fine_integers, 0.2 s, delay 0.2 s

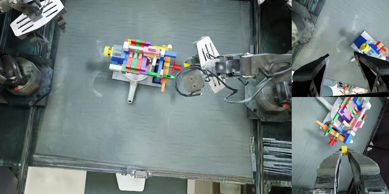R 17 -121 266, 27 53 -80, 73 43 53, 9. L 84 292 263, 5 -11 -99, 57 -81 12, 50. Camera -272 -11 1031, 23 1 -97, 7 -100 0
1745,-12136,26637,13572,26554,9803,932,8371,29174,26324,28823,9111,204,4984

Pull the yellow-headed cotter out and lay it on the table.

3380,-18785,16144,8910,26001,4411,0,8370,29173,26317,28832,9090,195,5018
